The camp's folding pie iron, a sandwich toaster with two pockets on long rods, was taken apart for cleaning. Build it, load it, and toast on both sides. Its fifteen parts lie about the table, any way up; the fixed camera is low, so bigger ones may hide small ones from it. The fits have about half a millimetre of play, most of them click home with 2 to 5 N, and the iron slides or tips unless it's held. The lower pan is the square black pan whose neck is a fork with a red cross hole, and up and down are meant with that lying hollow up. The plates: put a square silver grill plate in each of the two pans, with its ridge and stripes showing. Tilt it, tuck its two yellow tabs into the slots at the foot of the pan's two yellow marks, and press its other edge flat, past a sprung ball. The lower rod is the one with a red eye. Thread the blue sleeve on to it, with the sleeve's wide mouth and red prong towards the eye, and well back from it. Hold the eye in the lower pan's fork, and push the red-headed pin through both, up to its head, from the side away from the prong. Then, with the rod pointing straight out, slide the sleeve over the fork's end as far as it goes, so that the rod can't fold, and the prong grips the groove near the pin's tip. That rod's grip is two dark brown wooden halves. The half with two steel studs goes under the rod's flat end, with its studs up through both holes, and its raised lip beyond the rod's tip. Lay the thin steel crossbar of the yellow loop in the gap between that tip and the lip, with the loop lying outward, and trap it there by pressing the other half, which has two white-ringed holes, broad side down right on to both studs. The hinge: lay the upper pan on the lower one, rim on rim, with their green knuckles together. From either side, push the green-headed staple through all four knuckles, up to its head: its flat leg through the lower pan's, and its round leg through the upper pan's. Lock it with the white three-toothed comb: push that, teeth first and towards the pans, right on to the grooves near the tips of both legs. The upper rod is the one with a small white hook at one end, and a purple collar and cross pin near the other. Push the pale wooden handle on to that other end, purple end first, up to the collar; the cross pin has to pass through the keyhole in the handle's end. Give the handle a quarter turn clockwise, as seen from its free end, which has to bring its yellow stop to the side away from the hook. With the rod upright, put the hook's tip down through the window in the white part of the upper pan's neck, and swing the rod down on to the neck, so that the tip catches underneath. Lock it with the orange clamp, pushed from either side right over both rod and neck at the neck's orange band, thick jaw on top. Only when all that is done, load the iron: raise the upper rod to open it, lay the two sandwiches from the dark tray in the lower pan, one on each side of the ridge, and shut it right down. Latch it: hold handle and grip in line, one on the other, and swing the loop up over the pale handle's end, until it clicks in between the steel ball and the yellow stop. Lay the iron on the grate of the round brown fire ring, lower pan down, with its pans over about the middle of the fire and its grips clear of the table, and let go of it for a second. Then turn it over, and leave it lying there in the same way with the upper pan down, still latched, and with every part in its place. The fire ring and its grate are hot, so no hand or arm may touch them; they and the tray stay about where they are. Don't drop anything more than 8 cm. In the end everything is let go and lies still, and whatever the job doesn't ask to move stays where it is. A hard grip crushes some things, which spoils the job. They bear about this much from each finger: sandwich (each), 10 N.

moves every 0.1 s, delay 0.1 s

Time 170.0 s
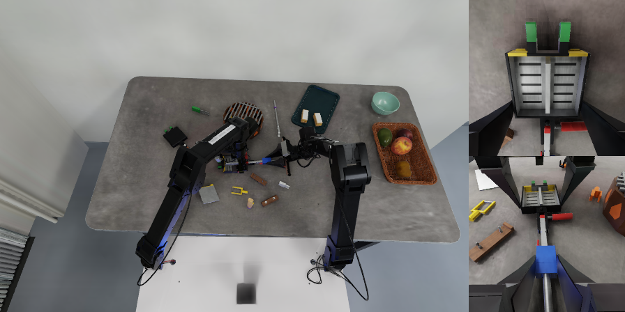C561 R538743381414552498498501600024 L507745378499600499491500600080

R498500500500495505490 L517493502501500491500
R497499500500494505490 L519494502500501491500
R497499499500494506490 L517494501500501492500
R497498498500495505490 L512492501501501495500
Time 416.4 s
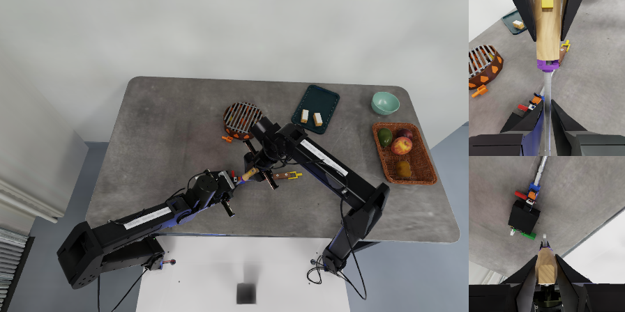C561 R516697342462592499548519414020 L506713341563555554550524417006

R501500500499502500516
R501500500499502500516
R501500500500501500513
L495504502499497502494
L494505502499497502494
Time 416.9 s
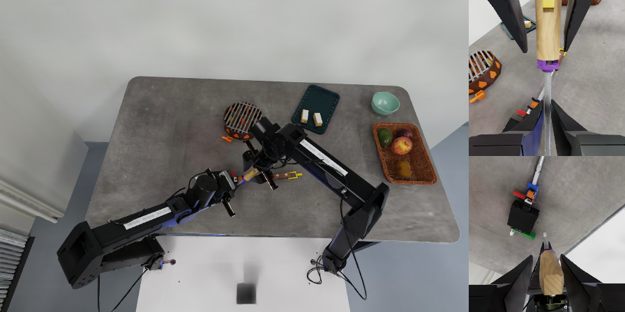C561 R515697341461592498547518413033 L508711340566553553549523416006

L495504502499497502494
L497503501
L498502500
hold
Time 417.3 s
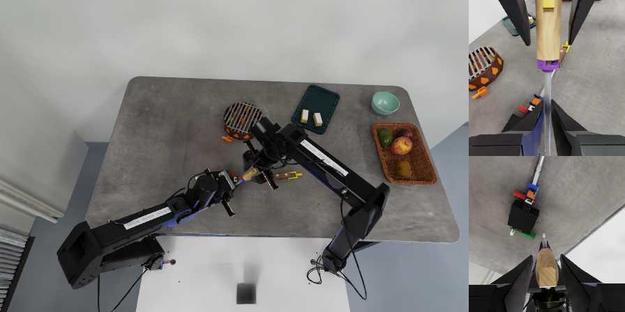C561 R515697341461592498547518414033 L507712341564555554550524417006

R503495500
R505489500
R506485500
R507485499
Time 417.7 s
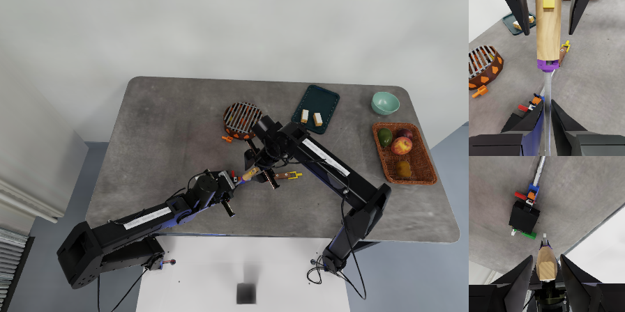C561 R517695342461592499546518413033 L507712341563555554551524417006

R515486505501500499500
R522486512502500499500
R529490518504500499500
R532494520505499499500
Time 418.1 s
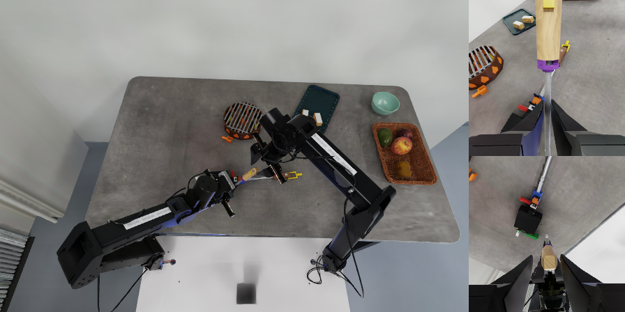C561 R522689345462592501545520413033 L507712341563555554551524417006

R529497519505499498500
R529499517505499498500
R531498517506499498500
R533498517507499498500
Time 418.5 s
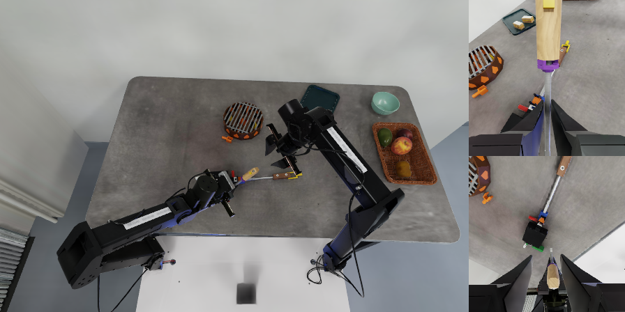C561 R535688353464593508545525414033 L507712341563555554551524417006

R535499516507499497500 L506493505498503495494
R536499515506499496500 L512485510497505490494
R535498515506499496500 L516479511496506486494
R536498512506499496500 L516477511497507486494
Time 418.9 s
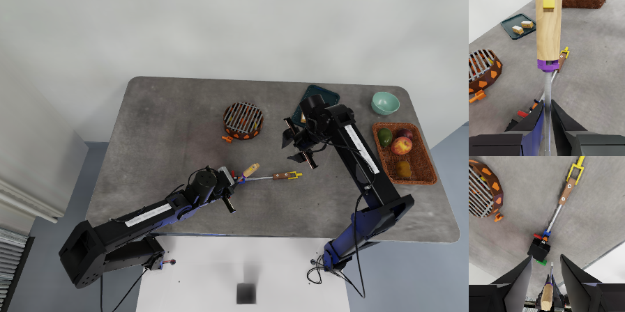C561 R548687359467593515544530415033 L509709343568552551550518415006

R537498510506499496500 L515476512497508486494
R537498509506499496500 L514476512498508486494
R537498507506498495500 L511478512499509486494
R537498505506498495500 L509480512499510487494
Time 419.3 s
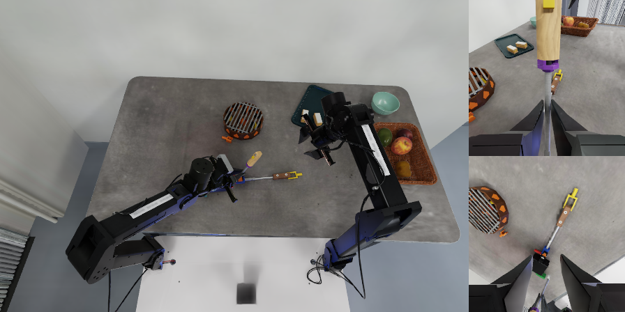C561 R562687363471593522544533417033 L513701348580541544545507411006

R537497504506499495500 L508480512499510487494
R538497503505499494500 L506485512500510488494
R538497502505499494500 L502491512501511488494
R538498500505499494500 L500495512501511488494
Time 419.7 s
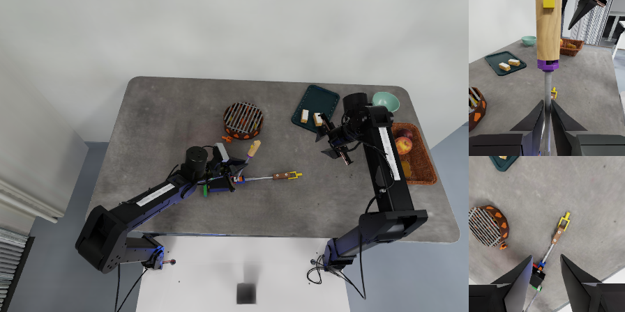C561 R577686364477593528546535419033 L515695354590528534536499407006

R538498497504499493500 L497499509502512489494
R538498495504499493500 L494504507503512490494
R537498494504499493500 L492507505504511491494
R537497492504498493500 L490512502503510492494
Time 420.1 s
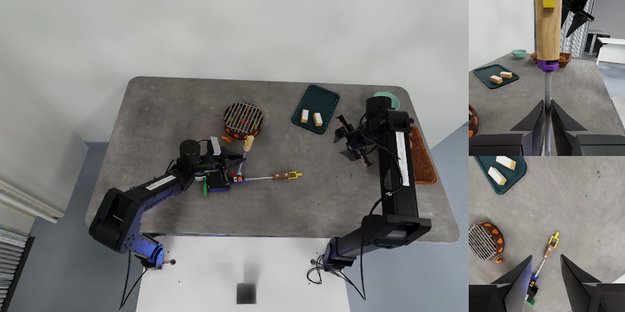C561 R591685362485593532547535419033 L514696358596515523524497403006

R537497491504498492500 L489514500503510493494
R536497491503499492500 L488516499503510495494
R535497488503499492500 L490518498503508496494
R535497486502499492500 L491520497503506497494
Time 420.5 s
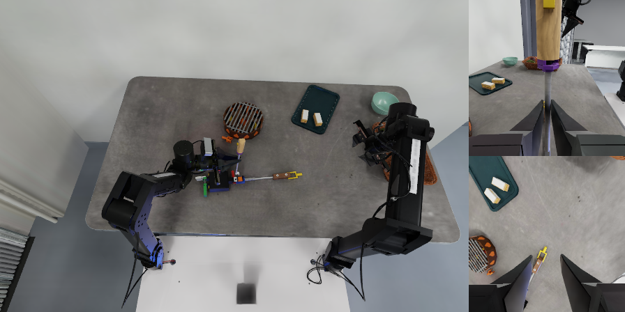C561 R605684358493593535549534420033 L510701359599507513513499401006

R534496485502499492500 L492521496502505498494
R533497483501498491500 L494513497501503499494
R532497480501498491500 L497506497
R531497480501499491500 L499503498
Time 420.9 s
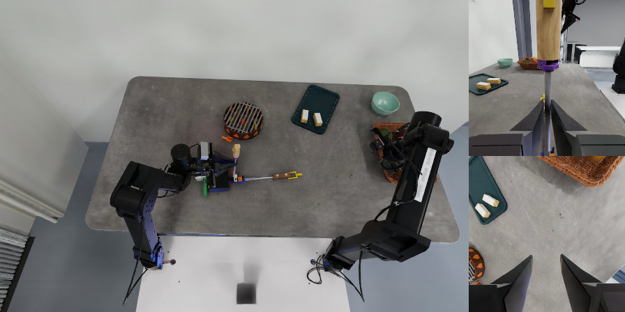C561 R619683351503593537551530420033 L508706359600504508508502400006

R530497479500499491500 L499504498
R529497477500499491500 L499504498
R529496476499499491500 L499504499
R527496474499499491500 L499504499
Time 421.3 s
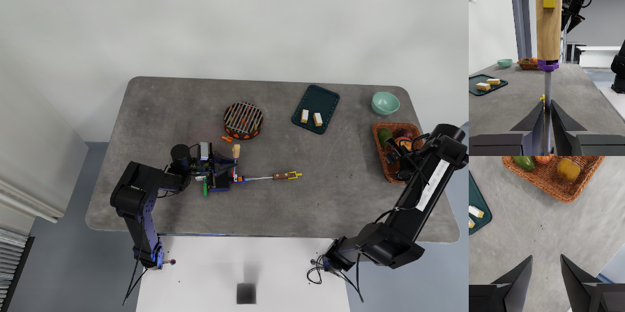C561 R630683342513593536553524419033 L508706358600504508508502400006

R525497473498499491500 L499503500
R524496472498499491500
R522496471497498491500
R520497470497499492500
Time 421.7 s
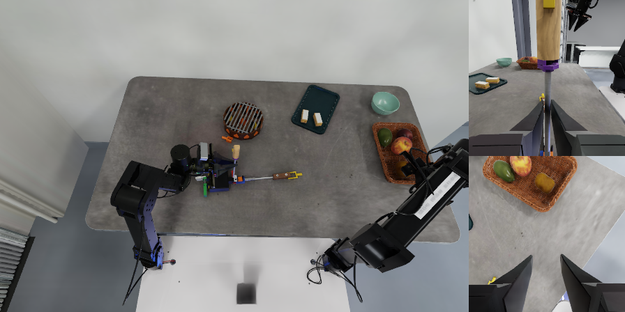C561 R639682331523592532553516417033 L507707358600504508508501400006

R518497472497499492500
R512497482498498494500
R509497486498498495500
R507497486498498496500
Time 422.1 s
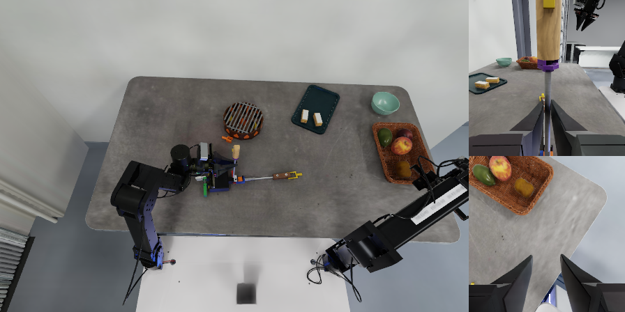C561 R645681320530591528553508416033 L507707358600504508508501400006

R507498485498499496500
R505498488498499497500
R504498491499499497500
R503498493
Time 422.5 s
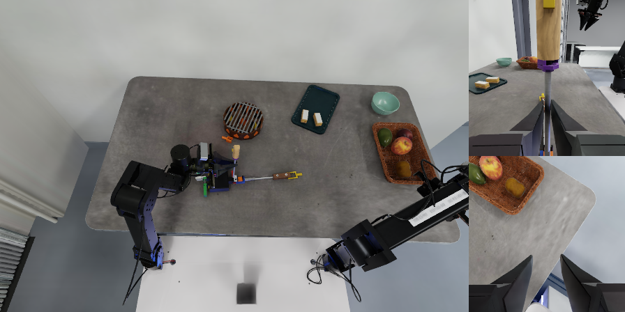C561 R647681315533591525553504415033 L507707358600504508508501400006

R503498494500499497500
R503498496
R504498496500499498500
R504498496
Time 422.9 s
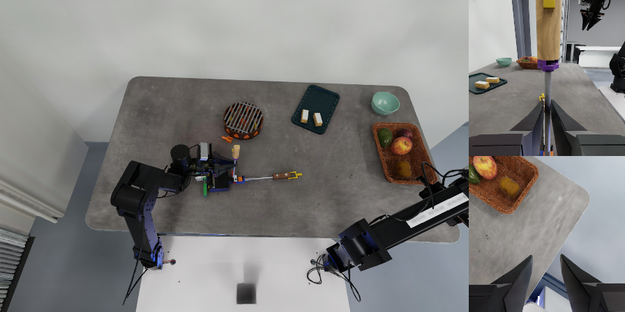C561 R648681311535591523553501415033 L507707358600504508508501400006

R503498499
R502498501
R501498503
R501498503
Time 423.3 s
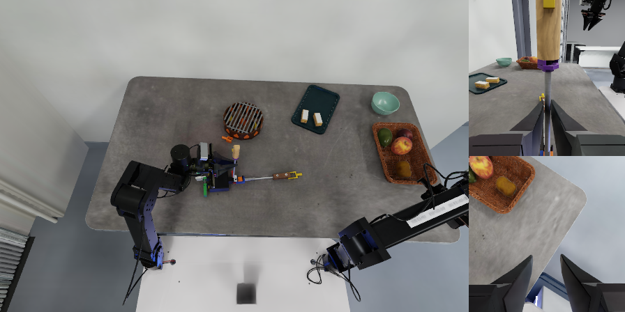C561 R649681310535591522553500415033 L507707358600504508508501400006

R500498503
R501498503
R501498502
R501498502
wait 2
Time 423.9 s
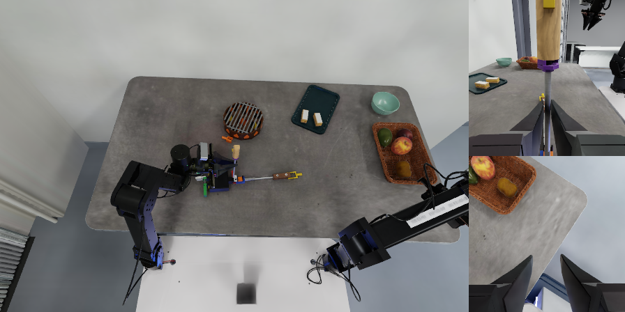C561 R649680310536590524553501416033 L507707358600504508508501400006

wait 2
L500501498500502500494
L500503497
L500504498
L500504499
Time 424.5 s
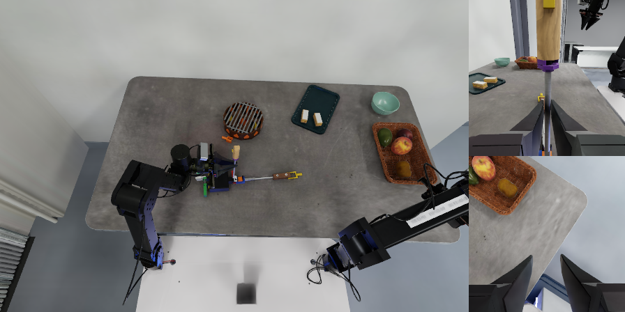C561 R649680311536590524554501416033 L507707358600504506506501400006

L499503499
L499502499
hold
hold
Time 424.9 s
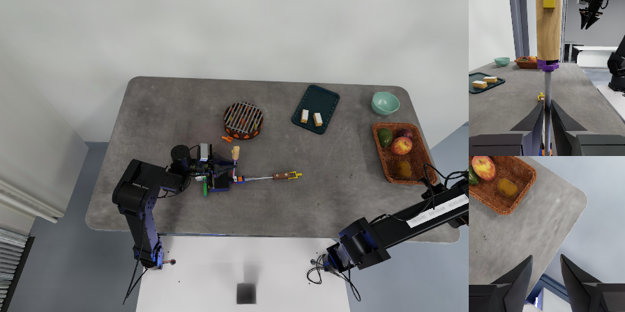C561 R649680311536590524554501416033 L507708358600504506506501400006

hold
L500502499
L500503500
L500504500499501500494
L501504500
L501503500
L500503500
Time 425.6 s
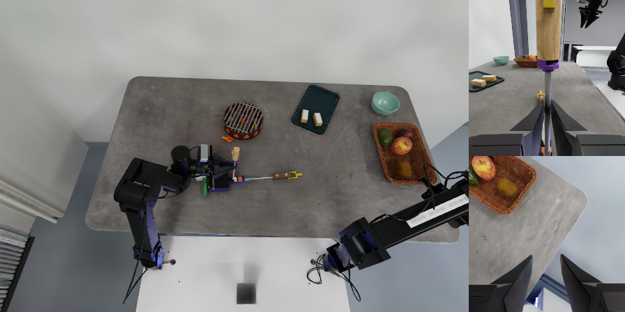C561 R649680311536590524554501416033 L507710358600504505505500400006

L500504500
L501505500
L501504500
L501503500
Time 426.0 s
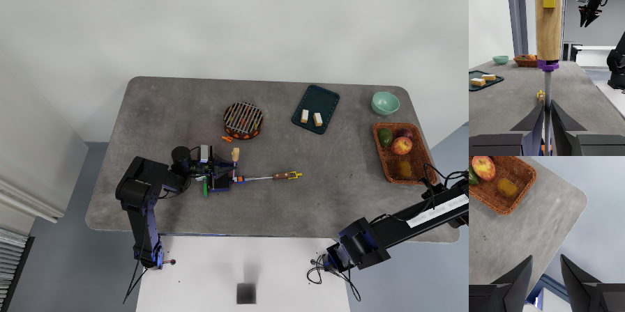C561 R649680311536590524554501416033 L507711358600504505505500400006

hold
hold
hold
hold
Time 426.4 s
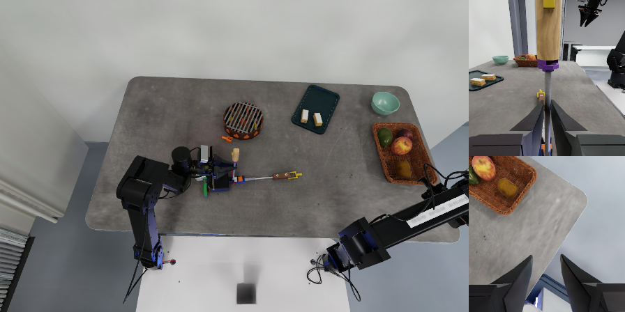C561 R649680311536590524554501416033 L507712358600504505505501400006

L502501500500500502494
L503501500500500504494
L505502500499499505494
L505502500499499505494
L504502500499499504494
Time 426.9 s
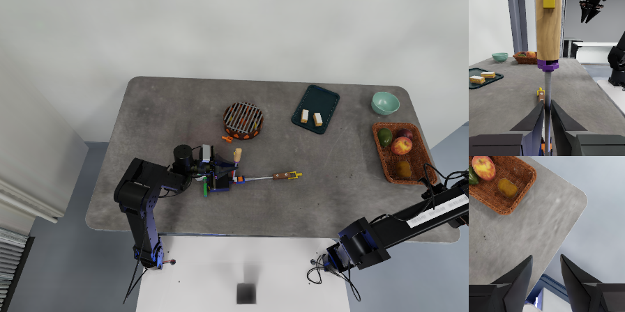C561 R649680311536590524554501416033 L508712358600508505505501400006

L504502500499500505494
L505502500499500505494
L505502500499500506494
L505502500499500505494
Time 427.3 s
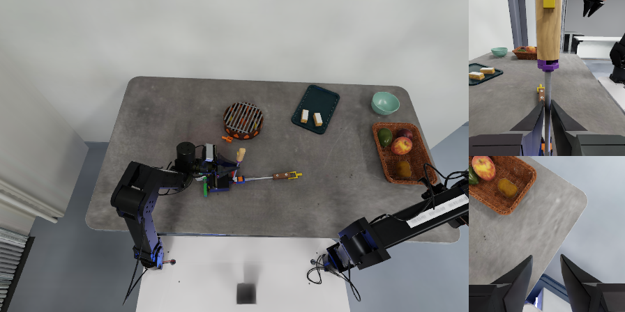C561 R649680311536590524554501416033 L510712358599513505505500400006

L505502500499500505494
L505502500499499506494
L506502500499499507494
L506503499499500507494
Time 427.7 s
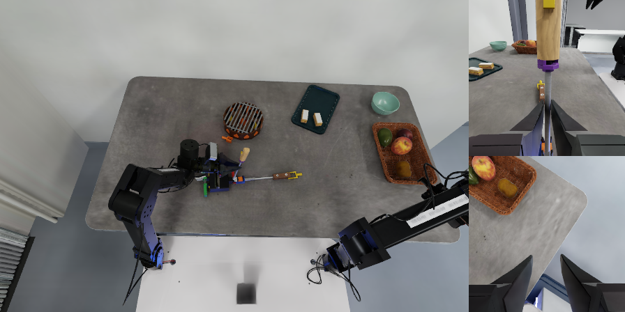C561 R649680311536590524554501416033 L512712358598520506506500400006

L506503499499500507494
L506503499500500507494
L506503499500500507494
L507503499499500508494
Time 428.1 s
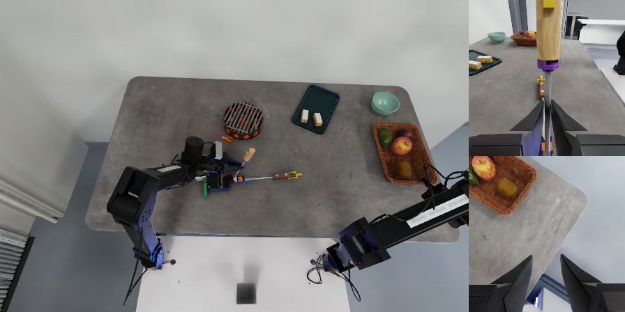C561 R649680311536590524554501416033 L514713358596527506506500400006

L507504500499500509494
L507504499499500509494
L507504499500500509494
L507505499500500510494
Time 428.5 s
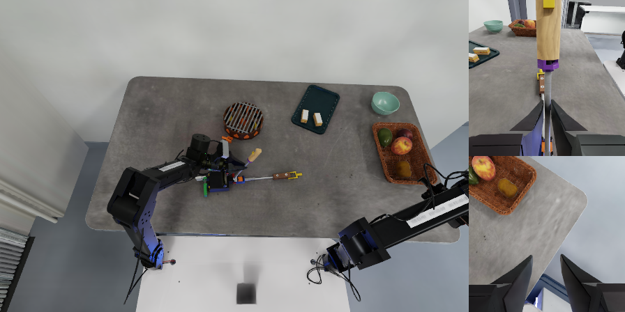C561 R649680311536590524554501416033 L516714359593537505506499400006

L508505499499501511494
L508506499499501511494
L508506499499500511494
L508506500499500512494
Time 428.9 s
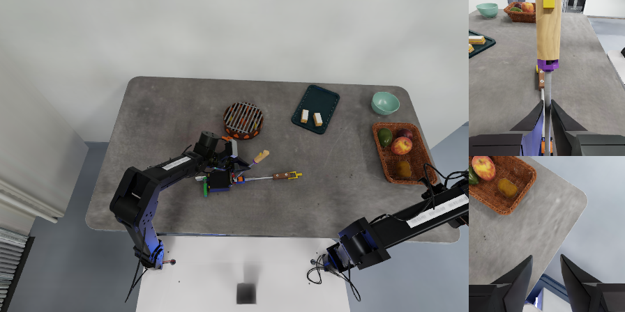C561 R649680311536590524554501416033 L520716359586550505506500400006

L508507500498500512494
L508508499498500512494
L508508499499500513494
L505505499499501509494
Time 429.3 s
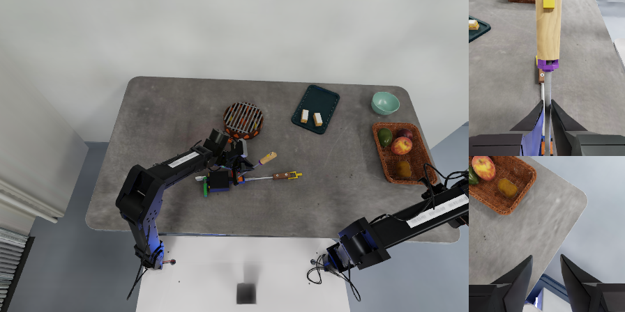C561 R649680311536590524554501416033 L523718359579562505506499400006

L504505499499501508494
L504505499499500507494
L504506500499500508494
L504506500498500508494
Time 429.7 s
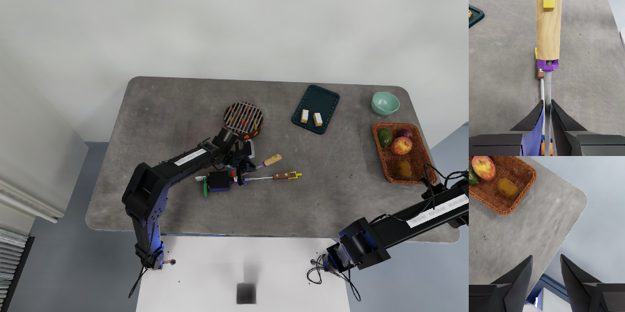C561 R649680311536590524554501416033 L525720359572570504506500400006

L504506499498500509494
L504506499499500509494
L502504499499501506494
hold
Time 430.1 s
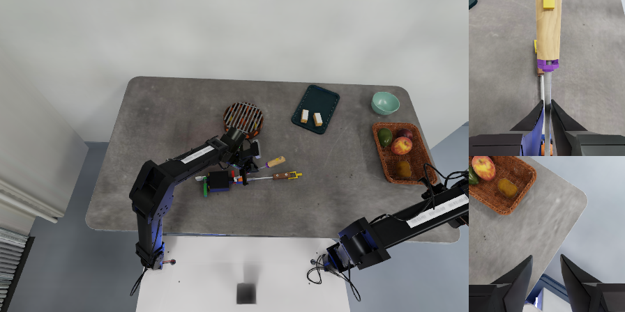C561 R649680311536590524554501416033 L527722359563577503506499400006

hold
hold
hold
hold
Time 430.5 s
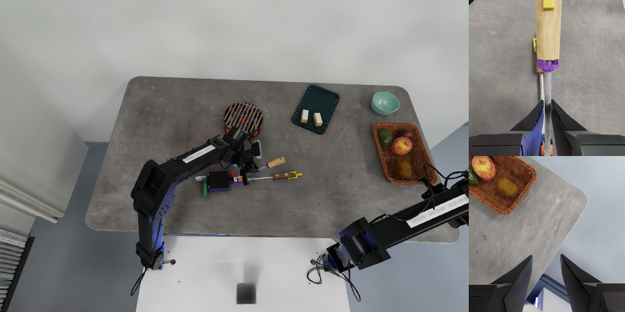C561 R649680311536590524554501416033 L527722359563578502505499400006

L503504500499500506494
L506509501499499511494
L507512500500499515494
L507512500499499515494
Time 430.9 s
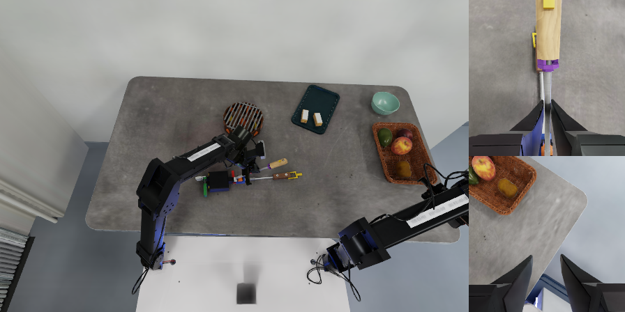C561 R649680311536590524554501416033 L529725359554584502505499400006

L506512500499499516494
L505513500499499515494
L504513500499500515494
L504513500499500515494
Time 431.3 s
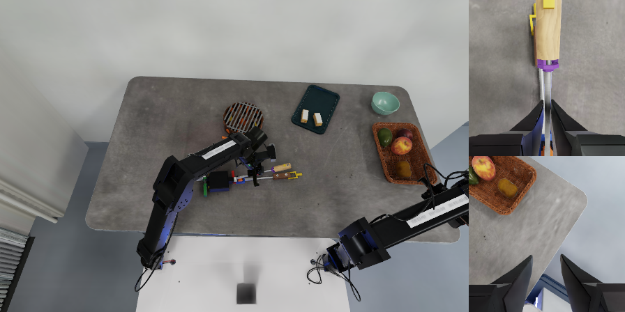C561 R649680311536590524554501416033 L531729359538592501505498400006

L503512500499499515494
L503512499499499515494
L502512499499499514494
L501511499499499512494
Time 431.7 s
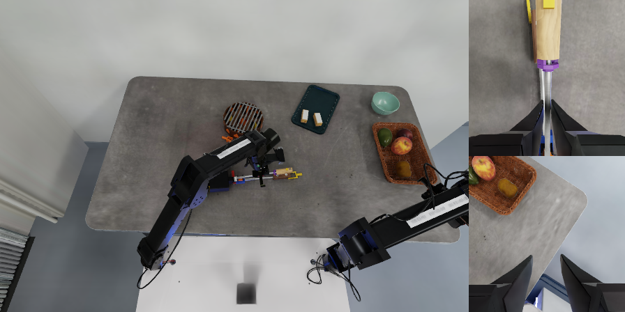C561 R649680311536590524554501416033 L533734360520598499505498400006

L500507498499499508494
L500505499499499506494
L500505499500500506494
L500507499500500508494
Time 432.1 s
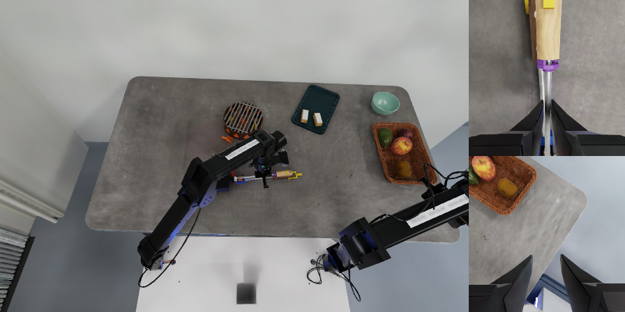C561 R649680311536590524554501416033 L533737360510600498506498400006

L500507498500500508494
L499507499499499508494
L499506499499499508494
L499504498500500505494
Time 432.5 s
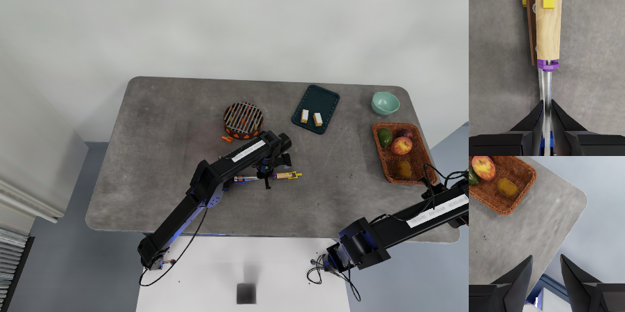C561 R649680311536590524554501416033 L533740360500600498506498400007

L499502498
L500502498
L500502498
L499501498
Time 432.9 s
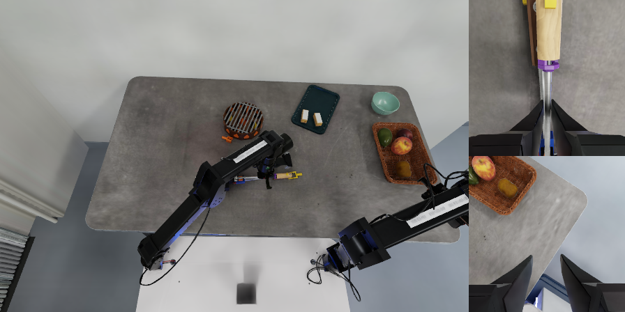C561 R649680311536590524554501416033 L533740360499600498506498400007

L499502498
hold
hold
hold
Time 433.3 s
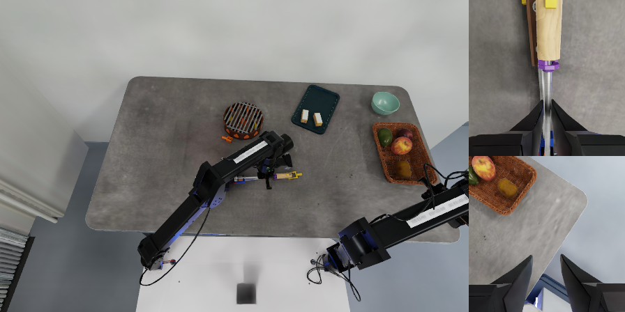C561 R649680311536590524554501416033 L533740360498600498506498400007

hold
hold
L500501499499500500515
L500501499499500500515
L500501500499499500512
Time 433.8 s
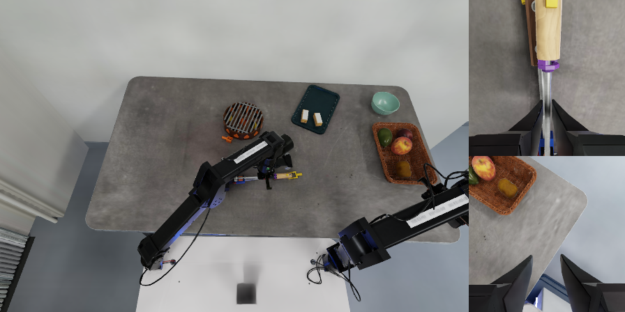C561 R649680311536590524554501416033 L533741360497600498506498400013

L500498501
L501497502
L501497502
L500498502
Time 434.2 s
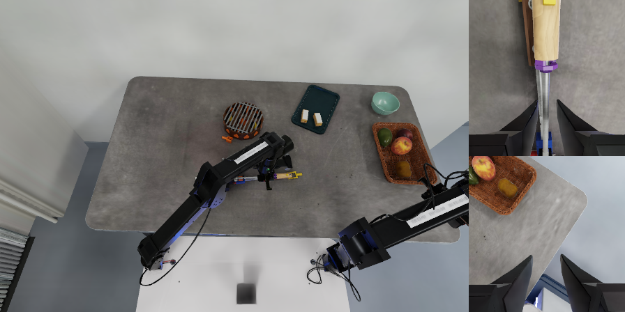C561 R649680311536590524554501416033 L533741359497600498506498400020

L499493501
L499486502
L494484512499503496500
L488489521497506494500
